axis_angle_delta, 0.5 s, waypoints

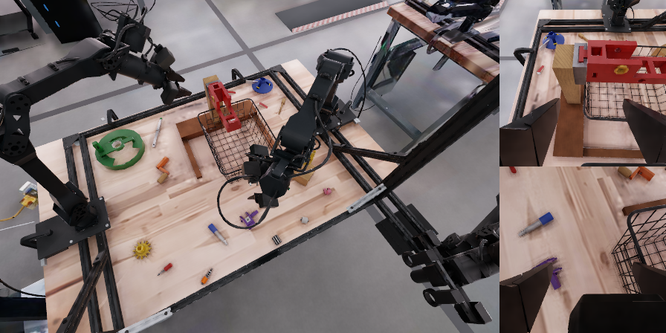R -176 -39 140, 28 48 -83, 94 -32 13, 78. L 159 16 264, -2 -73 -68, -100 2 0, 61. Camera -445 102 774, 44 -23 -87, -46 -89 1

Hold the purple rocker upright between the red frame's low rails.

right position: -6.2 -0.8 -9.6; rotation: -0.58 -0.37 0.73 33.0; gripper: 7.7
left position: 0.0 0.0 0.0; rotation: -0.68 -0.18 -0.71 0.1; gripper: 6.2
